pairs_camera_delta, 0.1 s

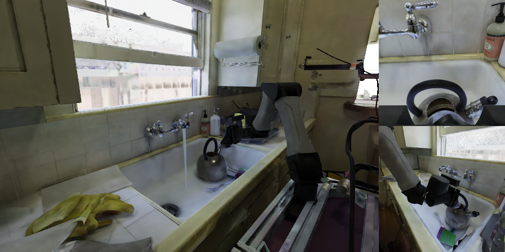R 195 94 1052, -74 9 67, 65 -14 74, 29. Camera 408, 0 -97 -25

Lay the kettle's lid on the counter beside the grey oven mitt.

position x=+10 y=-23 z=-25 rotation rx=+2.2 ry=-2.9 rz=-1.0 grip=-29
